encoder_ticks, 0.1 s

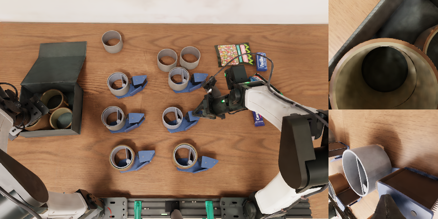R joints 9 108 60 -34 -47 10, 314 -81 64, -2 72 -69, 2 -69 -72, 0. L joints 37 97 62 -33 -3 -6, 291 488 84, 25 27 -93, 71 -71 -1, 94. Camera 77 38 777, 33 -1 -94, -1 -100 1
2155,3278,2736,1658,1518,2161,0,2469,3155,2751,1675,2019,1977,94

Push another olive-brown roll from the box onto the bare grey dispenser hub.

2158,3288,2727,1651,1543,2154,0,2468,3156,2732,1714,2020,1975,95
